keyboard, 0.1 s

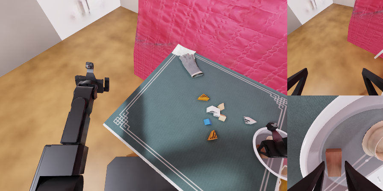R 567 645 72, 0 100 0, 100 0 -4, 37. L -237 519 393, -9 54 84, 99 14 1, 99. Base. Camera 667, 0 87 50, 100 -1 0

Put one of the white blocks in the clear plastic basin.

R> a1 f1
